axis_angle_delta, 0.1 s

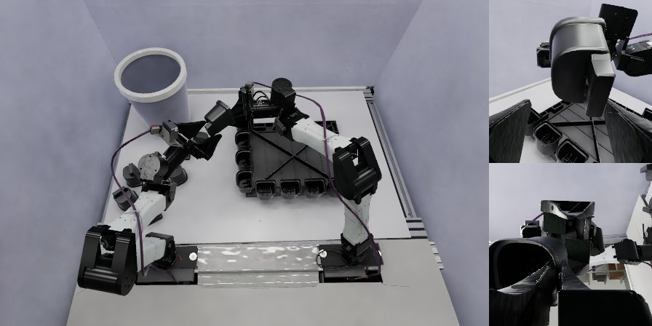R 341 102 323, -7 100 0, -12 -1 -99, 6. L 311 144 318, 65 -67 35, -75 -65 15, 76. Camera -169 45 960, 49 0 -87, -2 -100 -1

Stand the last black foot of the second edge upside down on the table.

right position: 0.3 0.4 -1.8; rotation: -0.51 0.86 0.05 2.0; gripper: 0.0
left position: 0.9 -0.8 1.8; rotation: -0.05 -0.96 0.26 2.5; gripper: 7.6
